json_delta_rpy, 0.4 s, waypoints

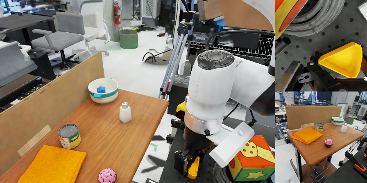R 261 28 6, -2 0 -100, 41 91 -1, 71. Camera 254 422 507, 36 -76 -55, -90 -43 0

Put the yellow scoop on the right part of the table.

{"arm": {"position": {"x": 1.8, "y": -1.0, "z": 2.8}, "rotation": {"roll": -0.4, "pitch": 0.1, "yaw": 0.1}, "grip": 0.34}}
